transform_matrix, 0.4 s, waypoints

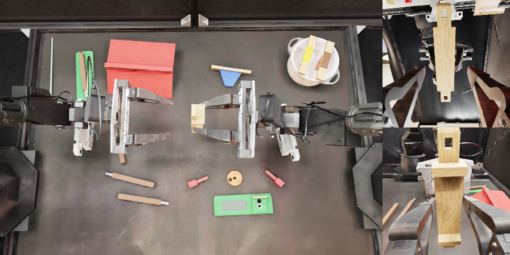R 135 -11 161, 4 100 0, 100 -4 7, 36. L 142 56 136, -5 -100 0, 100 -5 7, 58. Camera 4 -1 705, 20 1 -98, -1 -100 -1
right matrix: -0.072 0.997 0.038 0.135 0.000 -0.038 0.999 -0.011 0.997 0.072 0.003 0.161; gripper: 0.036
left matrix: 0.074 0.996 -0.051 0.142 -0.004 -0.051 -0.999 0.056 -0.997 0.074 0.000 0.136; gripper: 0.058

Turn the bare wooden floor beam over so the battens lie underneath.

right matrix: -0.074 0.997 0.036 0.135 0.000 -0.036 0.999 -0.011 0.997 0.074 0.002 0.161; gripper: 0.000
left matrix: 0.073 0.996 -0.055 0.141 -0.013 -0.054 -0.998 0.009 -0.997 0.074 0.009 0.138
